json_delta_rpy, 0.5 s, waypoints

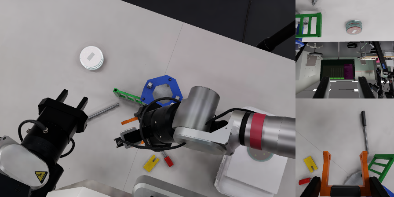R 224 47 136, -17 42 -89, 77 62 15, 74. L 232 240 204, 83 -2 -56, 2 100 -1, 42. Camera 165 19 1067, 15 5 -99, 33 -94 0

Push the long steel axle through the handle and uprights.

{"right": {"position": {"x": 68.3, "y": -6.6, "z": 63.6}, "rotation": {"roll": -12.4, "pitch": -11.4, "yaw": 17.0}, "grip": 0.39}, "left": {"position": {"x": 0.0, "y": 0.0, "z": -0.1}}}
